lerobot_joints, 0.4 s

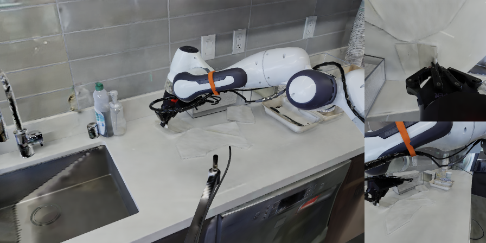R joints 18 60 27 -58 -19 129 8, 698 482 39, 14 26 -96, -52 84 15, 9. Camera -394 671 777, 81 -20 -55, -24 -97 0
{"j1.pos": 17.5, "j2.pos": 60.3, "j3.pos": 26.8, "j4.pos": -57.9, "j5.pos": -19.0, "j6.pos": 129.4, "j7.pos": 7.6, "grip.pos": 10}

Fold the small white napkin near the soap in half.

{"j1.pos": 12.4, "j2.pos": 56.0, "j3.pos": 36.9, "j4.pos": -58.0, "j5.pos": -8.6, "j6.pos": 124.0, "j7.pos": 4.6, "grip.pos": 0}
